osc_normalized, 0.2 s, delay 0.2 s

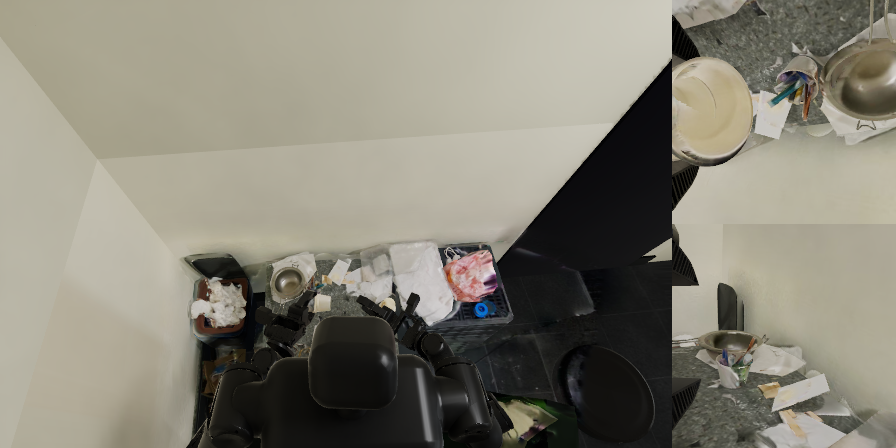R 395 -75 167, 61 74 -28, -5 -32 -95, 71. L 383 97 207, 66 -40 -64, 65 -13 75, 69. Camera -82 38 1495, 52 -2 -85, -3 -100 1

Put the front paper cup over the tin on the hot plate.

[-0.023, 0.134, 0.053, 0.232, 0.017, -0.026, -0.53, 0.000, 0.000, 0.000, 0.000, 0.000, 0.000, -0.32]
